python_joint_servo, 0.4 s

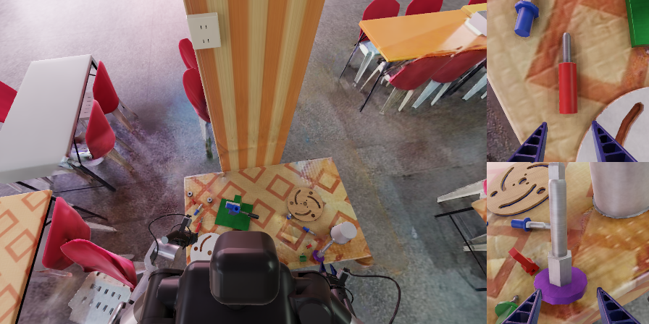R joints 52 -53 20 -99 -57 -33 -81, 115 -431 85, 84 -9 -53, -27 -92 -28, 49. L joints 17 38 -9 -117 34 53 89, 279 269 55, 47 -21 -86, -30 -95 8, 41. Camera 37 -32 1314, 48 2 -88, 0 -100 -2
right.servo_j([0.901, -0.929, 0.345, -1.734, -0.989, -0.577, -1.409])
right.gripper.move(0.049)
left.servo_j([0.296, 0.669, -0.161, -2.046, 0.595, 0.927, 1.553])
left.gripper.move(0.041)

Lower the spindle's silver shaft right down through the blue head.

right.servo_j([0.871, -0.932, 0.390, -1.695, -0.952, -0.621, -1.371])
left.gripper.move(0.042)
